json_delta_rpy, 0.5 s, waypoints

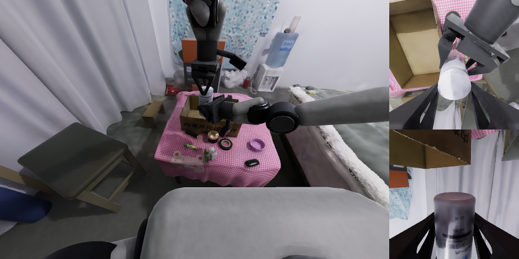R 445 24 204, 70 66 -28, -69 73 -2, 50. L 442 23 273, -2 -2 -100, -95 31 1, 47. Base. Camera 65 59 461, 70 1 -72, 0 -100 -1

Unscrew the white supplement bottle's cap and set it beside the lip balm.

{"right": {"position": {"x": -0.1, "y": 0.0, "z": -0.1}, "grip": 0.10}, "left": {"position": {"x": -0.1, "y": 1.7, "z": 14.3}, "rotation": {"roll": 0.6, "pitch": 0.2, "yaw": 1.1}, "grip": 0.03}, "base": {"forward": -0.2, "left": 0.0, "turn_left": 0.0}}
